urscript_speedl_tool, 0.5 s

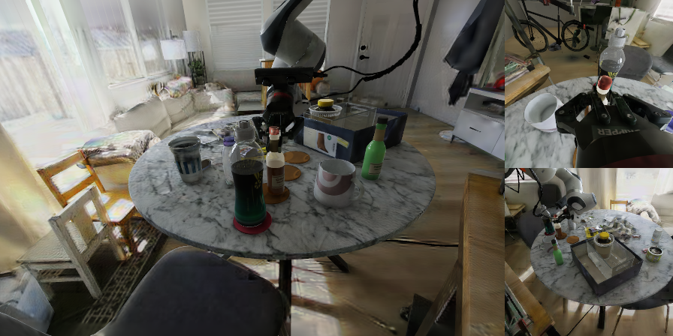R 41 210 494, -19 49 -85, -97 1 22, 25. Camera 352, -3 47 88, 100 5 0

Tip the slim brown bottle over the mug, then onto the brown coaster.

speedl(in_tool([0.000, 0.002, 0.001, -0.01, 0.00, 0.01]), a=5)
rq_move(254)
